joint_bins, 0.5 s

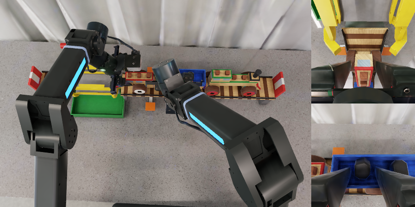R joints 28 125 80 -9 19 -155, 489 -52 148, 64 -3 -77, -5 -100 1, 41. L joints -8 151 129 -65 31 84, 496 95 127, -3 -52 -85, 100 -4 -1, 46. Camera 150 3 845, 33 1 -94, -1 -100 -1

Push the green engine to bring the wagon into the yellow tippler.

126 108 132 98 122 136 127 133 124 136 113 128 134 143
